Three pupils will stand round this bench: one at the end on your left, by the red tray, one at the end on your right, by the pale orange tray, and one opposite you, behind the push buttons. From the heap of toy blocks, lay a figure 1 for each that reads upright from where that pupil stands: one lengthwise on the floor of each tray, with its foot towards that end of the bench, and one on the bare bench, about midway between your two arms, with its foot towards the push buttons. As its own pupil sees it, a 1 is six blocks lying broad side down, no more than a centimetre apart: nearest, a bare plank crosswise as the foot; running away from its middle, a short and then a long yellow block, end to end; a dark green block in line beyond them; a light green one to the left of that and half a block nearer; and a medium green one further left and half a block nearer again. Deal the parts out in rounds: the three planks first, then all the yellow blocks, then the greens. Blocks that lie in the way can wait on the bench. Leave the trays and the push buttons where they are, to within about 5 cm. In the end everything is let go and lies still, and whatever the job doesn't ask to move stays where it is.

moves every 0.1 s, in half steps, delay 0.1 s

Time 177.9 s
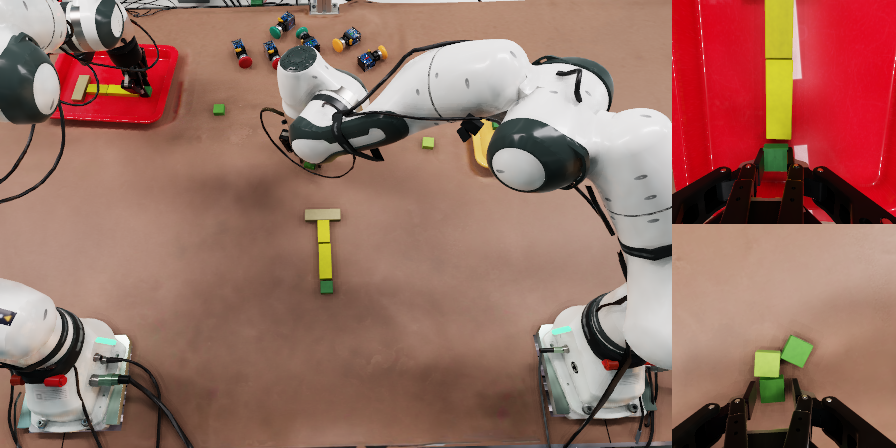C565 R484752407502600502595498468044e573632347 L371751462499600499506501600027e376623360

R494502498500494506500 L494504506
R494502498500494506500 L496502504502500502517
R494502498500494506500 L498498502500502502517
R496502496498496504500 L500498500500502502517
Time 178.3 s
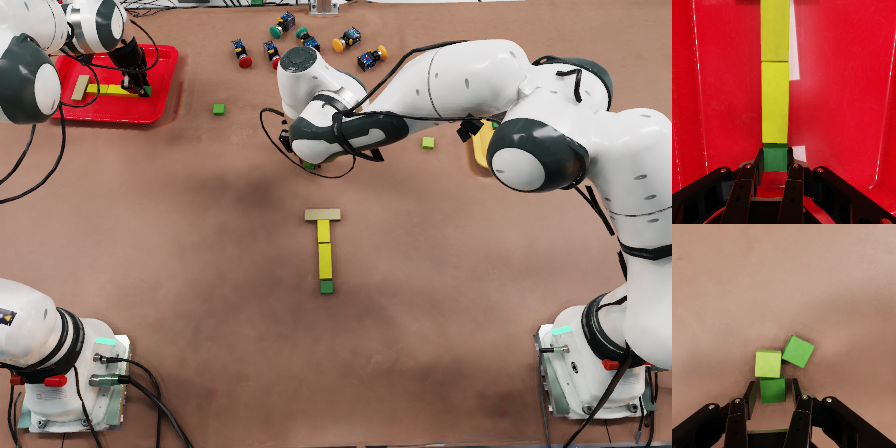C565 R483752407501600502595500470044e573632347 L371751463498600500506500600039e376624361

R500502496 L500496500500500500510
R502502496500498502460 L502484492498500500500
R500500498500500502460 L504470486496500500500
R502498498500500500460 L523452477
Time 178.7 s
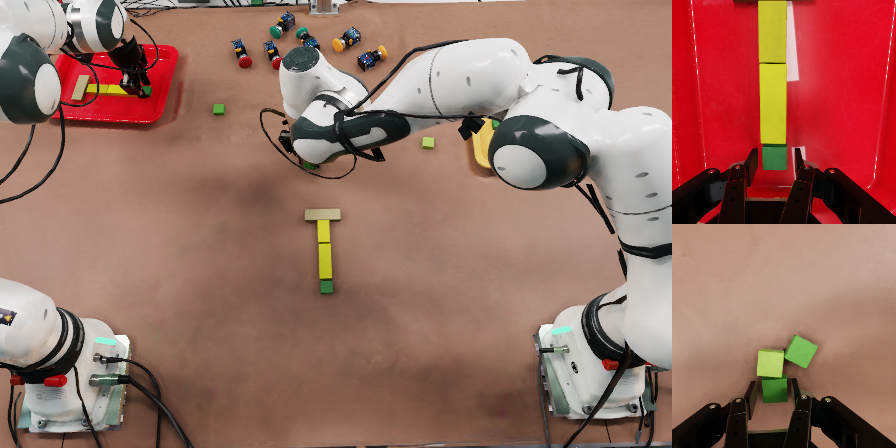C565 R483753407500600501596501471027e574632347 L371751463498600500507500600044e377623360

R502496498500500500473 L541436467
R506482494498500498473 L565434459496502500500
R512468490498500496473 L581440450498504500500
R528446493 L589456440498506500500
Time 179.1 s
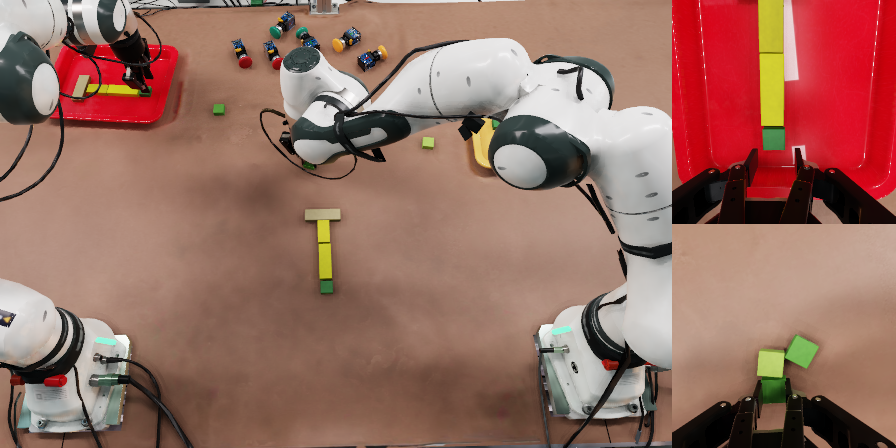C565 R483753406499600501596501471027e574631347 L378744463498600501508500600044e379621358

R546424495 L590468432498506498500
R574424500 L588478430498506498500
R592430500498498496490 L586482430498508498500
R606450498 L584482432498508498500
